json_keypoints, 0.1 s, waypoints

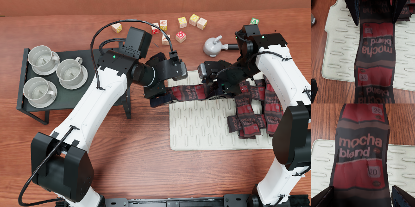R 348 -117 149, -9 61 -78, 99 9 -5, 56. L 347 3 198, 10 -64 -76, -99 -11 -3, 100. Camera 25 36 895, 35 2 -94, -3 -100 -3
{"right": {"points": [358.9, -190.4, 243.1, 309.9, -120.2, 150.7, 385.7, -113.3, 147.2]}, "left": {"points": [335.2, 79.6, 289.8, 287.1, -3.6, 196.3, 406.2, 9.7, 200.0]}}

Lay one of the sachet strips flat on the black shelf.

{"right": {"points": [361.7, -184.4, 255.3, 336.0, -110.2, 162.8, 371.3, -107.1, 162.3]}, "left": {"points": [337.0, 66.4, 265.2, 284.0, -15.5, 172.9, 403.6, -2.5, 171.2]}}
